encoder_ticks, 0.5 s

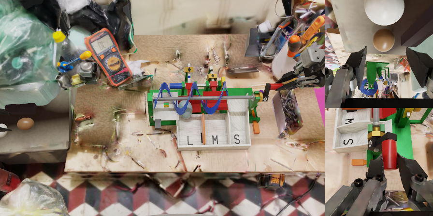R joints 8 37 -64 57 37 15 -66, 508 -270 161, -1 64 -77, 100 3 1, 18. L joints 6 -33 70 -25 116 41 -78, 422 500 101, 17 -69 -70, 97 24 0, 51. Camera 103 46 844, 44 1 -90, 1 -100 -1
2140,2472,1325,2702,2471,2218,1299,18,2114,1672,2845,1768,3363,2519,1161,51

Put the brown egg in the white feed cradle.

2140,2457,1325,2724,2469,2214,1305,0,2132,1673,2794,1768,3400,2512,1157,52
